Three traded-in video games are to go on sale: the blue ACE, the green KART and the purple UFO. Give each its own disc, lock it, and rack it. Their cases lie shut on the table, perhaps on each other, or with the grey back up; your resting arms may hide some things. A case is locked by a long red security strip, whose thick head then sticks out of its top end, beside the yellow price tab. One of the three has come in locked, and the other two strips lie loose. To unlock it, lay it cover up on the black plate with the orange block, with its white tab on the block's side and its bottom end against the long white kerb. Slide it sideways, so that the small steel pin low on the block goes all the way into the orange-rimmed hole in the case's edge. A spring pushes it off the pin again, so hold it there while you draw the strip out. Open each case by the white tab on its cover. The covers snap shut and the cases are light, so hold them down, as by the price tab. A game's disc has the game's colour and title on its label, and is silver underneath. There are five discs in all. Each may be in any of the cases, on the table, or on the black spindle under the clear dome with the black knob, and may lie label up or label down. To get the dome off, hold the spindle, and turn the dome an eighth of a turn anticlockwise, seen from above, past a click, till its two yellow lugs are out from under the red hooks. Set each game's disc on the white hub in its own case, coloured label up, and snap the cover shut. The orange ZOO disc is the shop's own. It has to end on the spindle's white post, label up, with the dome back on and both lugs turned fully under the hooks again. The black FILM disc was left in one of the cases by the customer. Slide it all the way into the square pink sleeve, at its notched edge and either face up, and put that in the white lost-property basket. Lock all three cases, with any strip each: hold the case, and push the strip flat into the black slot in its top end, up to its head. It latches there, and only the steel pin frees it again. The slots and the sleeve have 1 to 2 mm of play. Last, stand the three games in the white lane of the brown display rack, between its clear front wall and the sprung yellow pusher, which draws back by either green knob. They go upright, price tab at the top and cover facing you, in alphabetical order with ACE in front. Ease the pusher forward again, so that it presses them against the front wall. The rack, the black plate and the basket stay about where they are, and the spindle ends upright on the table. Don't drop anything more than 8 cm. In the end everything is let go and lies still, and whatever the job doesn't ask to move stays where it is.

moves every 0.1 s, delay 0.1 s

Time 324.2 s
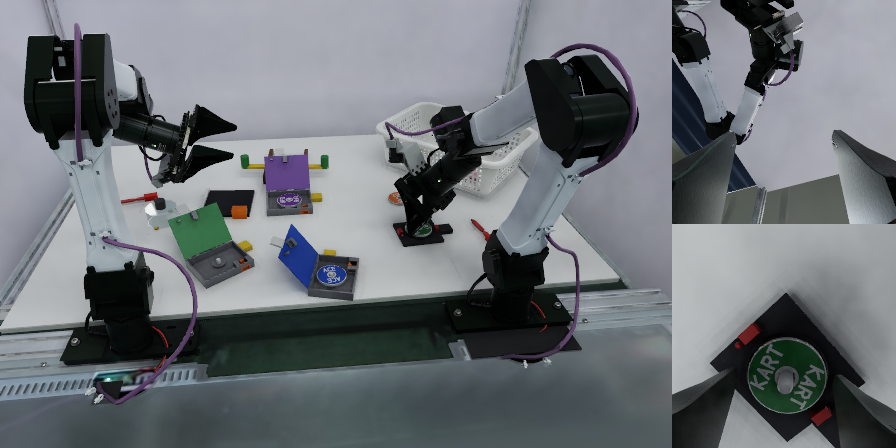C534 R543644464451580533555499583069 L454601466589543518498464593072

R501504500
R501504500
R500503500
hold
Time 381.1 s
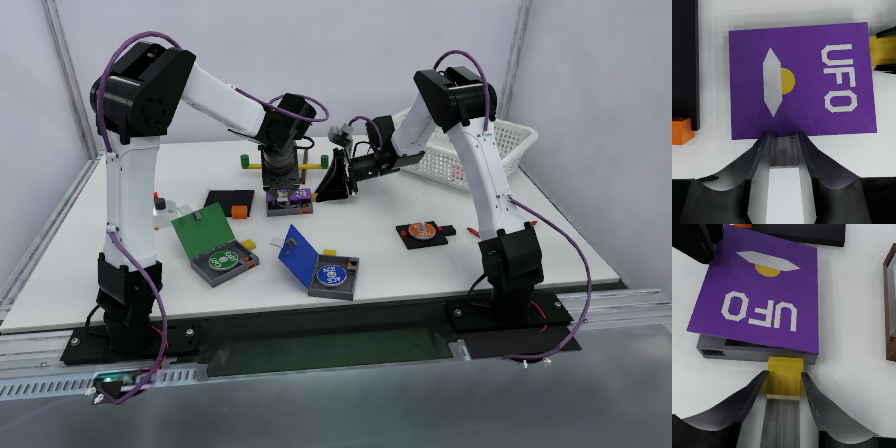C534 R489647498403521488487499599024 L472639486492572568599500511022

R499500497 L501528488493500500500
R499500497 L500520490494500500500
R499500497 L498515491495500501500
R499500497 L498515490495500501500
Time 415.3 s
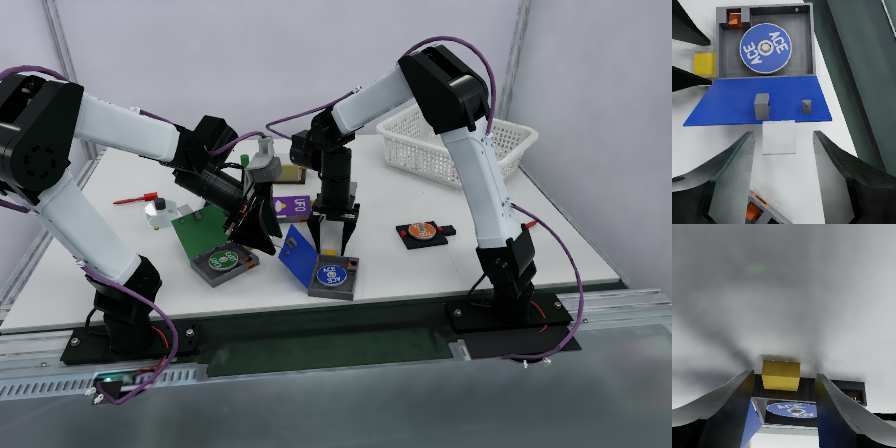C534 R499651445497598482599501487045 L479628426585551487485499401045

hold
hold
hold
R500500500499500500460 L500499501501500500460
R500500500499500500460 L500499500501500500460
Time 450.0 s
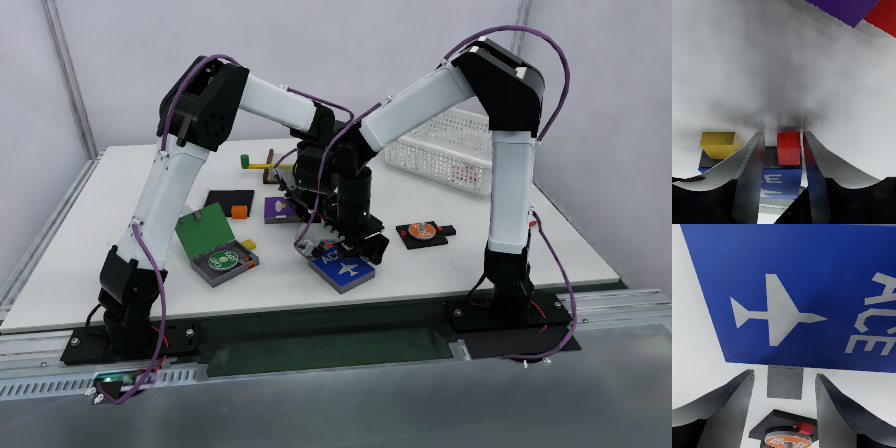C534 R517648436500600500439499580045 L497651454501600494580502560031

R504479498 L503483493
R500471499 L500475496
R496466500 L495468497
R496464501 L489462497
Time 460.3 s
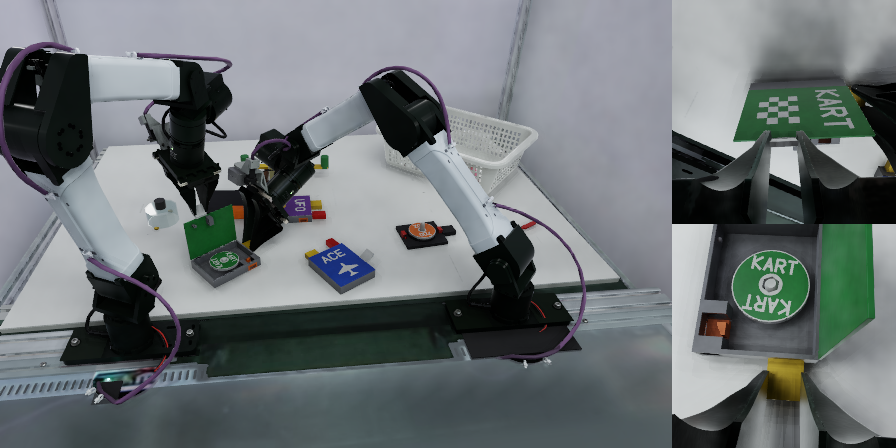C534 R456647448435546440432499573024 L437624444476594525574501568022

R498500503 L521506474507496504500
R498500502 L522510474507496503500
R498500502 L522515476507496503500
R498500502 L521519477507496502500
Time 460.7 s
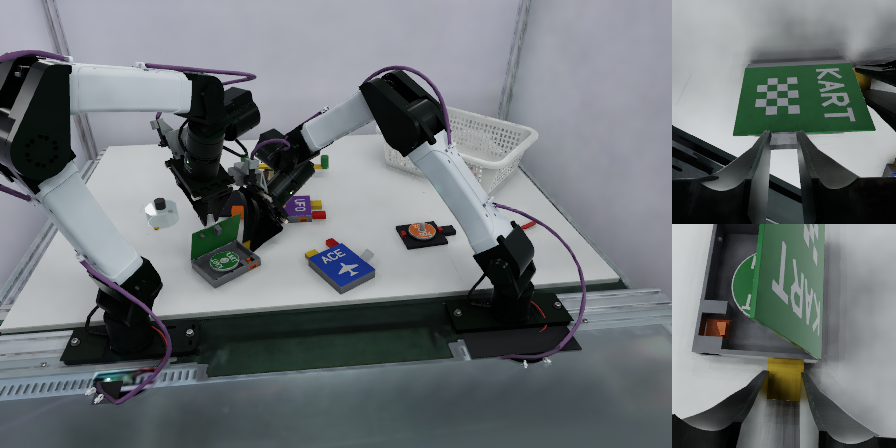C534 R456647448435547440432499573024 L442625437469589533574501568022

R498500502 L519522479507497503500
R498499502 L518525482507497503500
R498500502 L517528485507497503500
R498499502 L516531486507497503500
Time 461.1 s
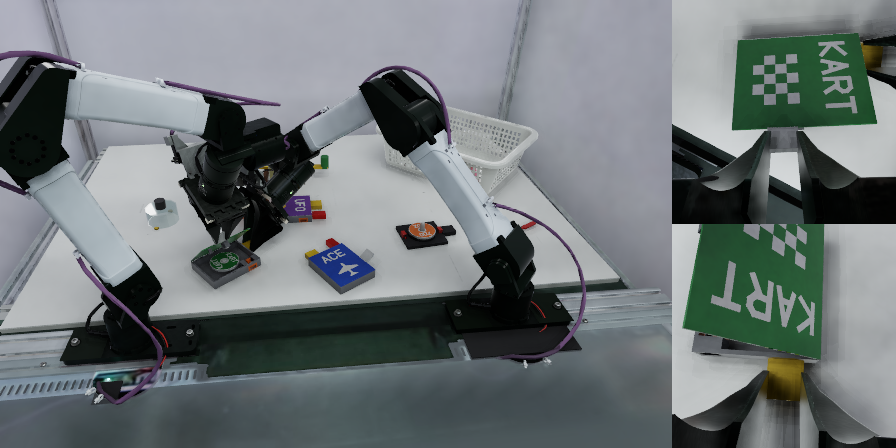C534 R456647448435547440432499573024 L448631431465585539574500567022

R498500502 L510524492506497502500
R499500502 L507522495507497503500
R499500502 L505520497507498502500
R499499501 L504521497506499503500
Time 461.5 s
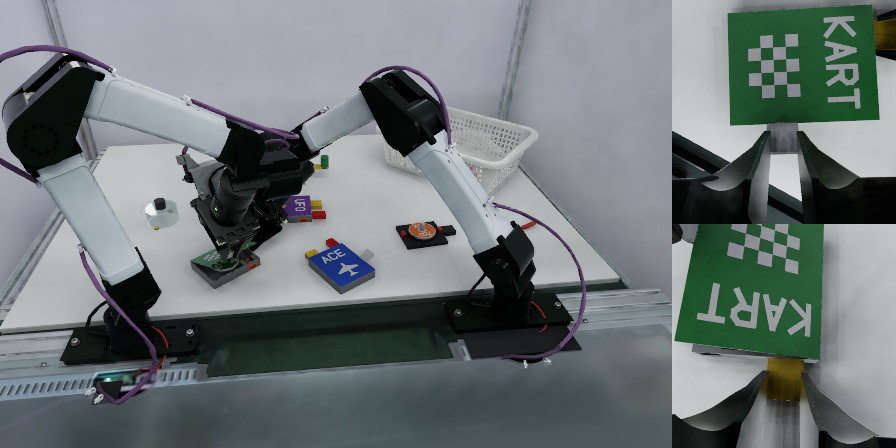C534 R455647448435547440432499573024 L451637428461582542574500567022

L503519498505500503500
L502516500505500502500
L501514500505500503500
L500513500504501503500
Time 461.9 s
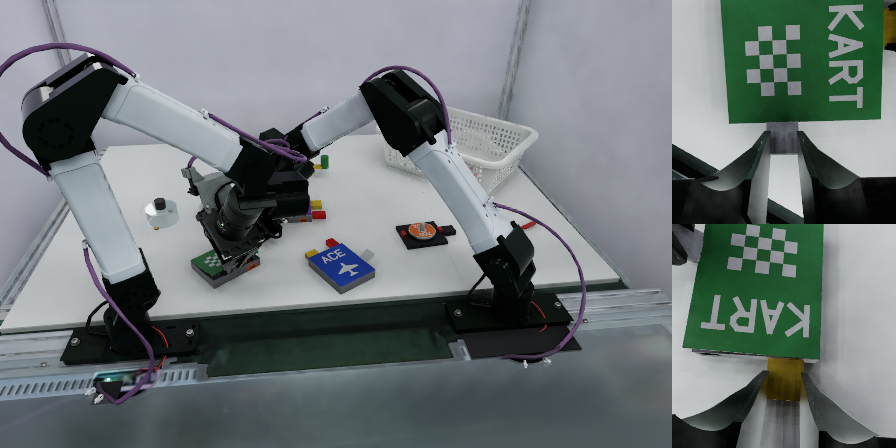C534 R455647448435547441432499573024 L452642427459580545573500568022

L499512500504501504500
L499512500503501503500
L498512499503502504500
L498509499502502503500
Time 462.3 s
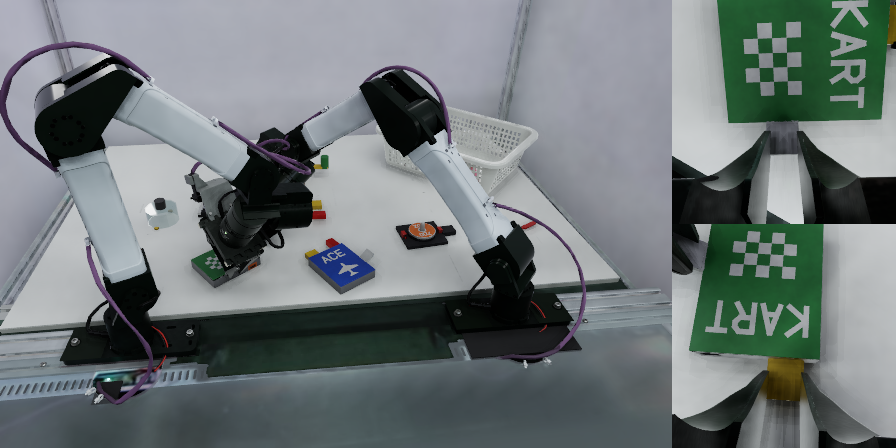C534 R455647449435547441432498573024 L452645427457577547573499568022

L497507499502502503500
L497507499501502502500
L497507499501502502500
L497507499501502502500
L496507499501502503500
L496507498501502503500
L496507498501502503500
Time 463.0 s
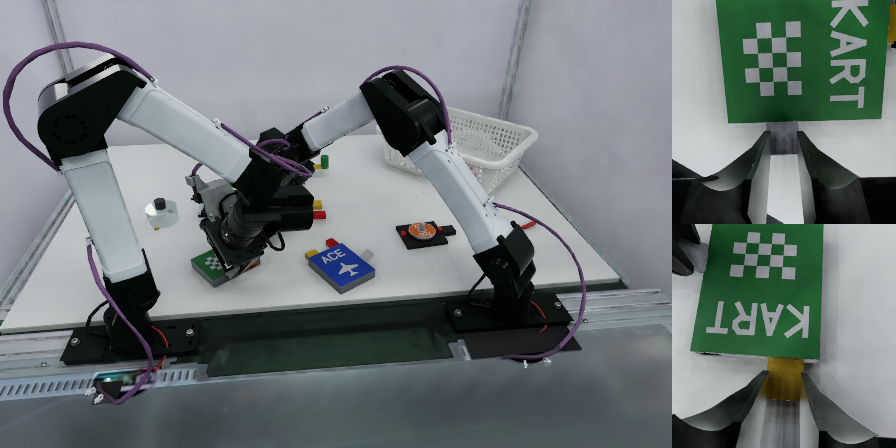C534 R455647449435547441432498573024 L452645427457577547573499568022

L496507498500501503500
L497507498
R500500498 L497507498
R501500498 L497507498
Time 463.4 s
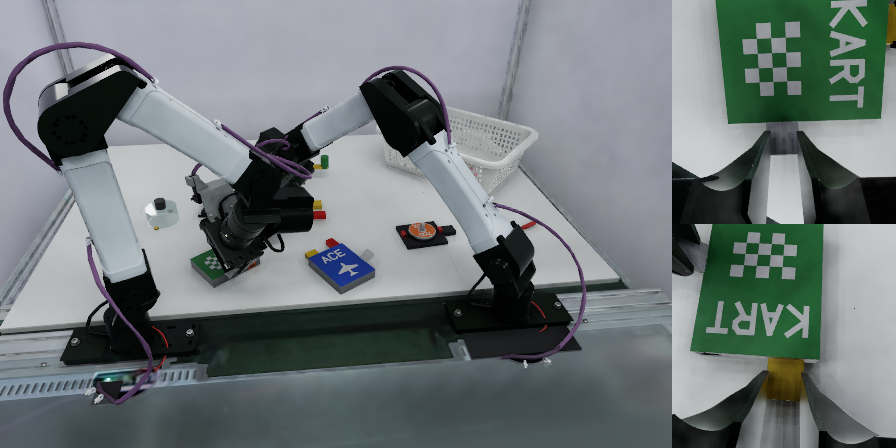C534 R455647449435547441432497573024 L452645427456576549573499568022

R501500498 L497507497
R501500498499500500522 L497507498499501502490
R501500498499500500522 L497507498
R501500498499500500521 L497507497
R501500498 L497507497
L497507497
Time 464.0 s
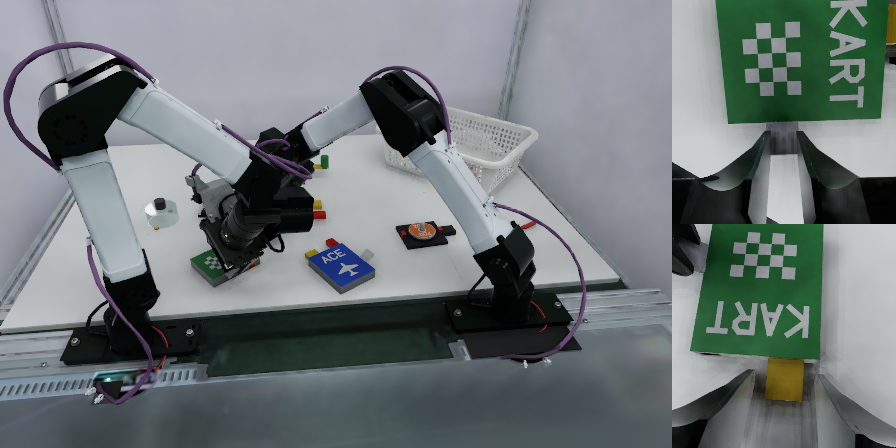C534 R455647449435547441432497573044 L452645427456576549573499568022

L497507498
L497507498
R502496498499500499500 L497504498
R503492497499500498500 L496502498499500501490
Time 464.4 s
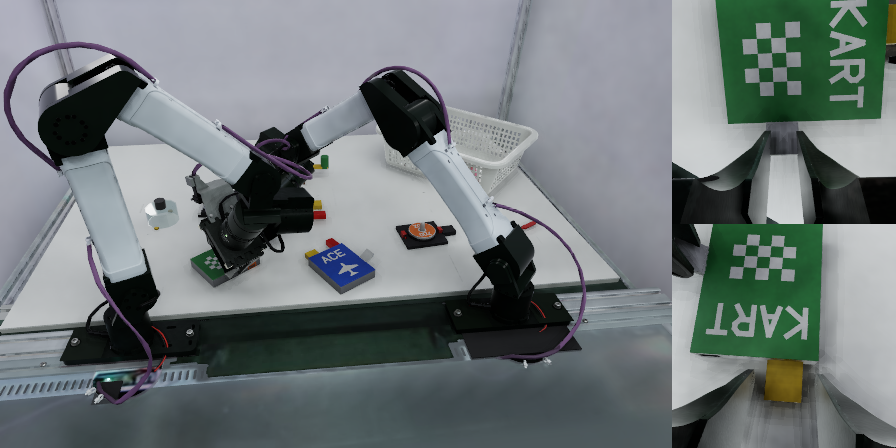C534 R455647449434547441432497573044 L452645427456576549573499568022

R504485497 L497501499
R504477497 L499500501500499499490
R507467500500503496500
R510457504501506494500
R517450510504512492500
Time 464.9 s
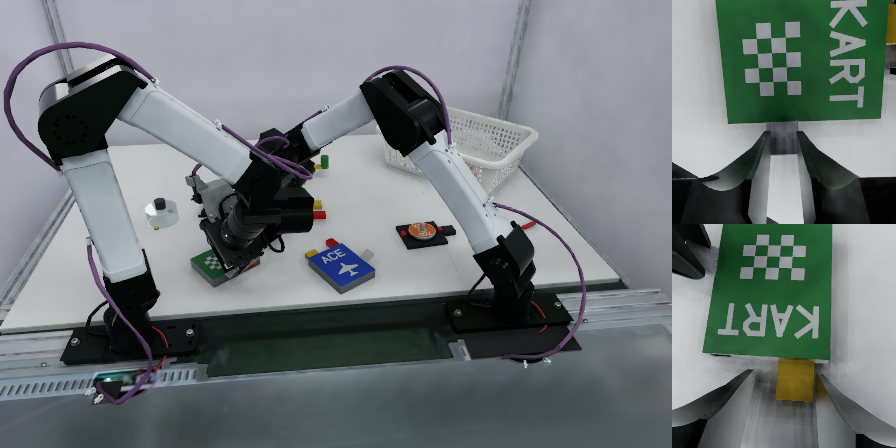C534 R457646447436547440432503574044 L452645427456576549573499568022

R524449515507516489500
R534459516507521485495
R542473515506524482495
R547487513505526479494
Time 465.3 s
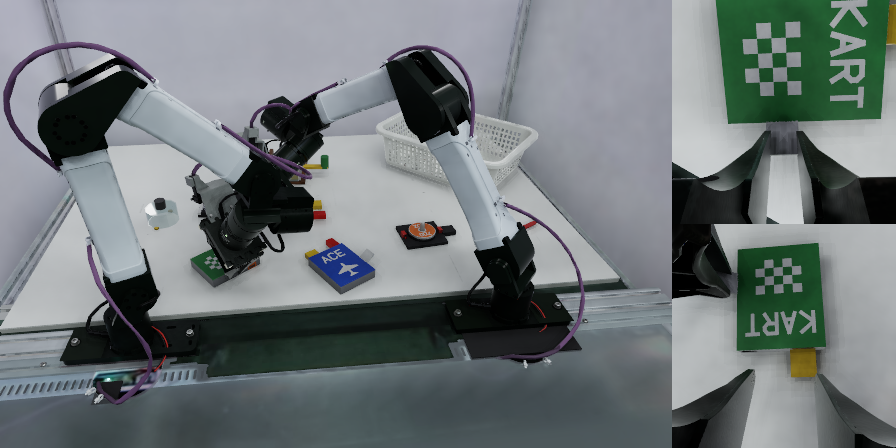C534 R461631449432553449442504581042 L452645427456576548573499568022

R546493513505526480500
R543493515506527481500
R542492517507527483500
R542492518507528484500
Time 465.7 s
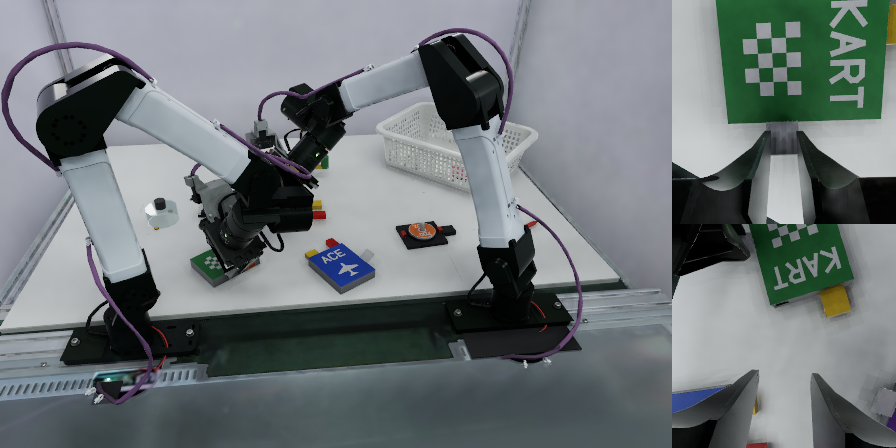C534 R474629449434566463462514592039 L452645427457576548573498568022

R542493518508529485500
R542495518508529485500
R542496518508530486500
R542496518508530487500
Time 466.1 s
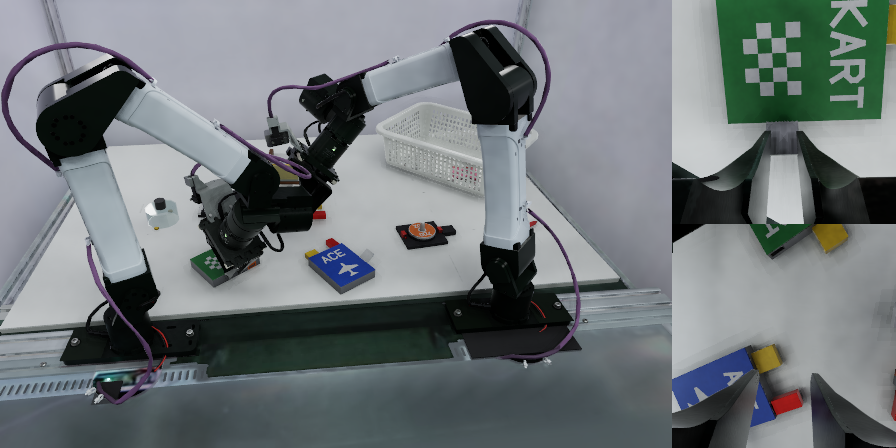C534 R486627450438576480487515598039 L452645427457576548573498568022

R543497518508530487500
R543497519508531488500
R543498519508531488500
R544499518508531488500
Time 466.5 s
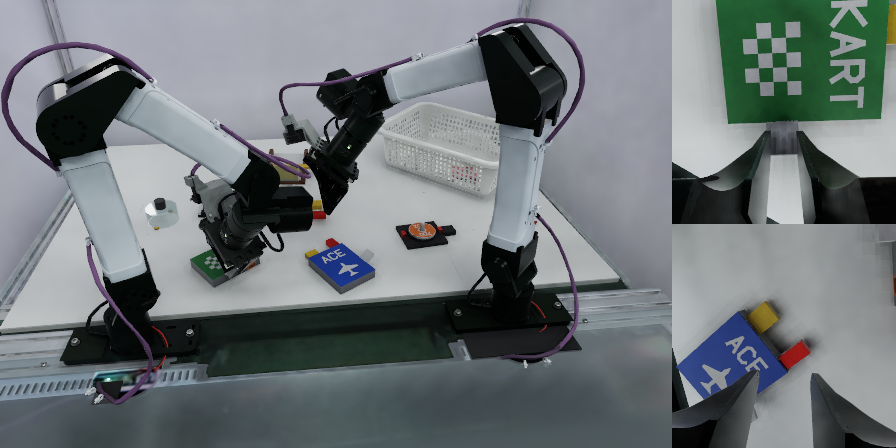C534 R497627452444582496513513598039 L452645427457576548573498568022

R544499517509531489500
R545499516509531489500
R546499516509532490500
R546499517509532490500
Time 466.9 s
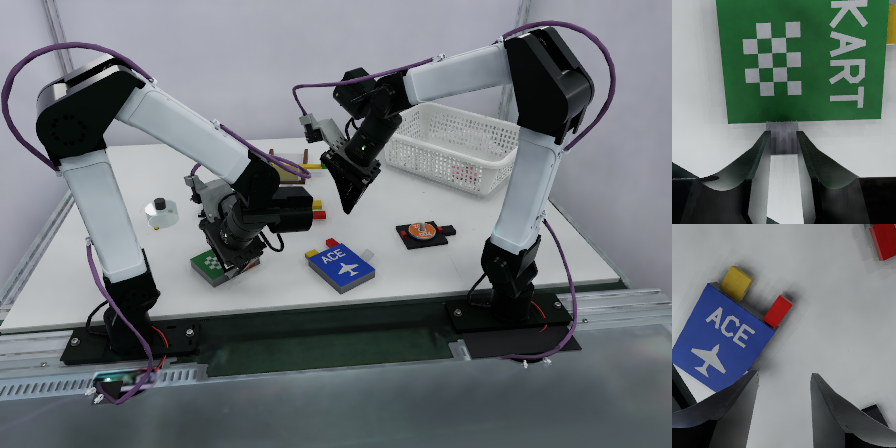C534 R507627453452587513538508592039 L452645427457576548573498568022

R547500516509532490500
R548501515509532490500
R549501513509532490500
R550501513509532490500
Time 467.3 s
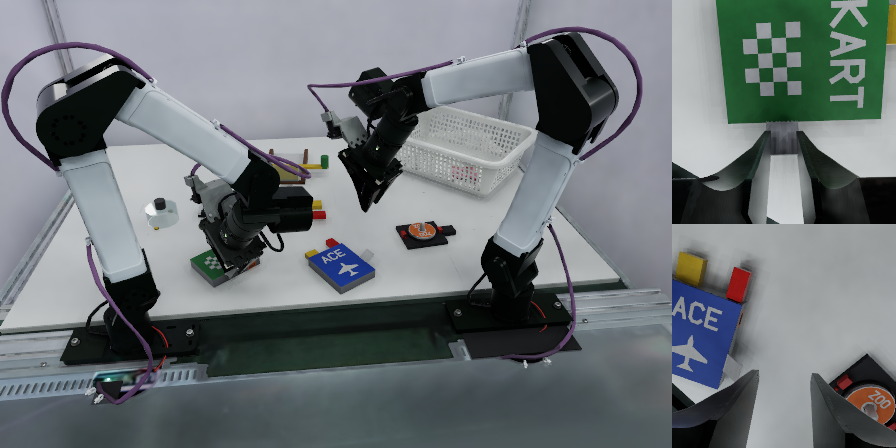C534 R517627455462588527561502579039 L452645427457576548573498568022

R550501513510532491500
R550502512510533491500
R551502511510533491500
R550501512511533491500
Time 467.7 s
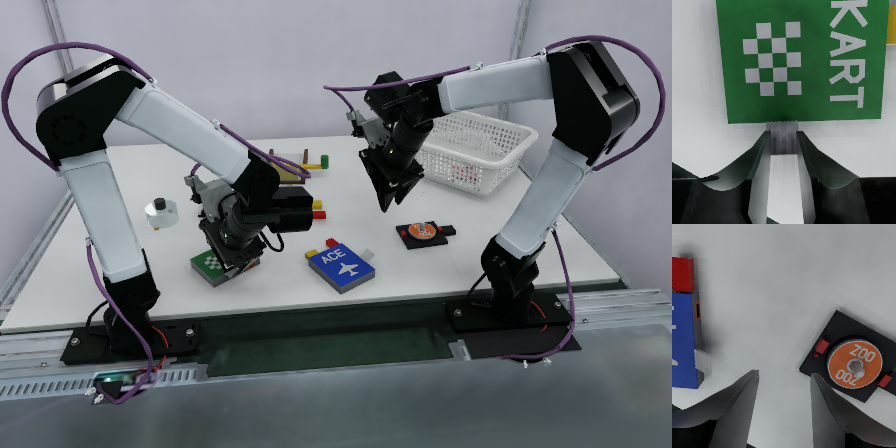C534 R528628457475588540580495560039 L452645427457576548573498568022

R551500512512532491500
R552501511512532491500
R552500511513532491500
R552500511513532492500
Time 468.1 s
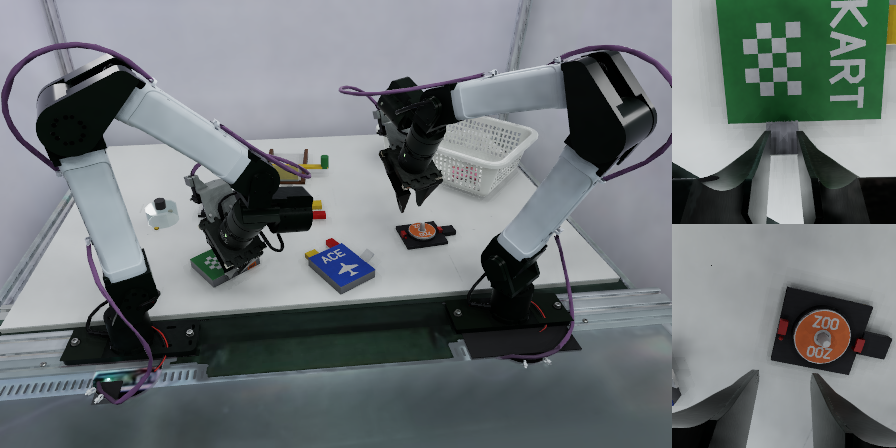C534 R539629458490586549592489537039 L452645427457576548573498568022

R552500511514532492500
R552500511514532492500
R552499511515532492500
R551498512517531492500
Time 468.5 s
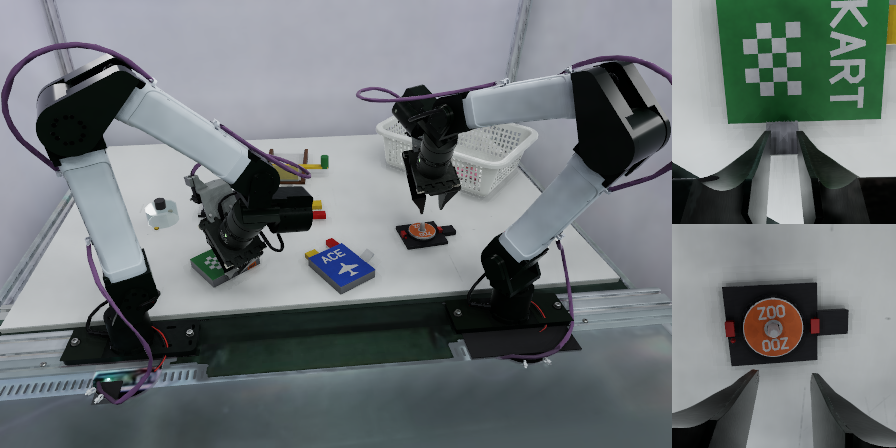C534 R550631459507583555598485511039 L452645427457576548573498568022

R550497512518531492500
R549496513519531492500
R549495514520531493500
R549496513520531493500
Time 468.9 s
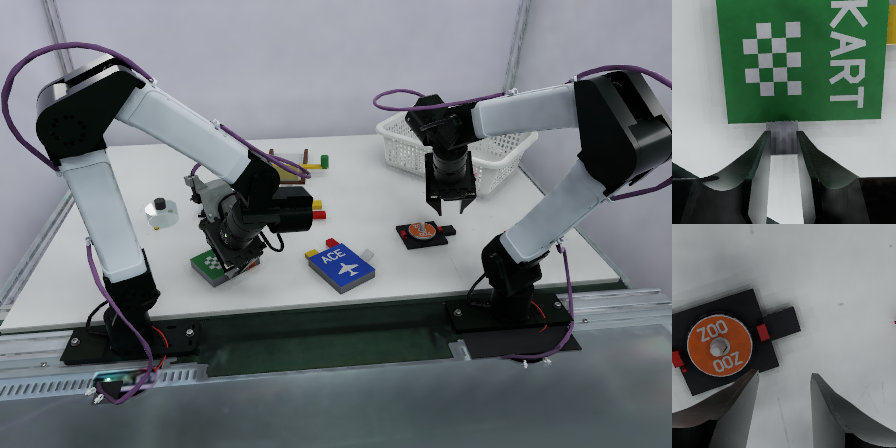C534 R561633460523578559597483484039 L452645427457576548573498568022

R550495512521530492500
R549494512521530492500
R549494512522529491500
R549494512522529491500
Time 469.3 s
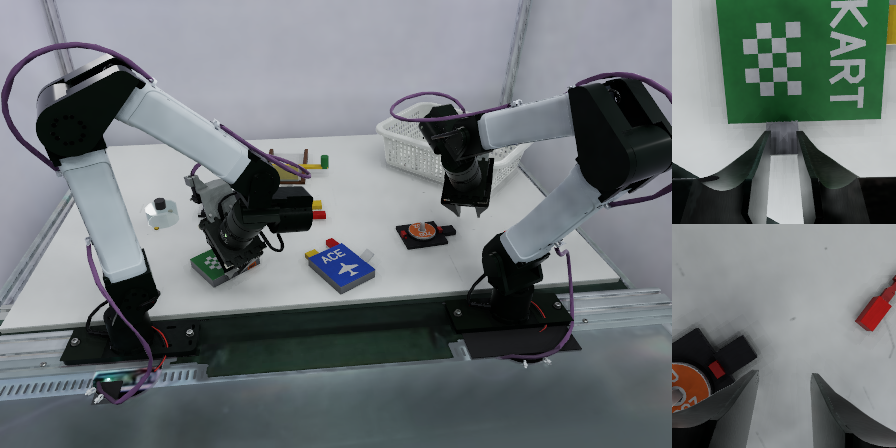C534 R572635462540570559590485458039 L452645427457576548573498568022

R550494511523529491500
R550495510523529491500
R548495508522528490500
R538494506518522491500
